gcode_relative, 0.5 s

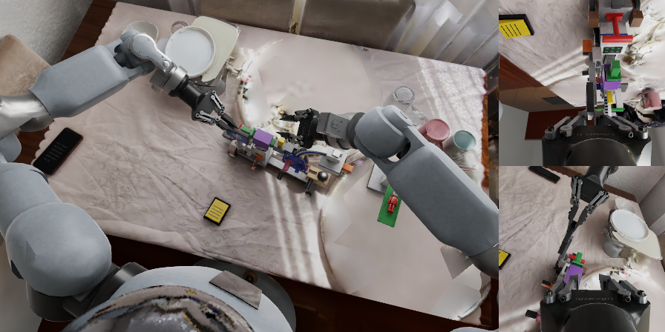R 482 96 257, 11 71 -70, 91 21 36, 32. L 428 203 231, -3 -87 -50, 100 -4 0, 11. Camera 100 -12 1011, 31 16 -94, 46 -89 0

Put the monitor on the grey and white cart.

T1 G91 G1 X0.0 Y0.0 Z0.0 A0.0 B0.0 C0.0 S32.4
T2 G91 G1 X-0.9 Y-0.1 Z-8.6 A0.0 B0.0 C0.0 S0.0
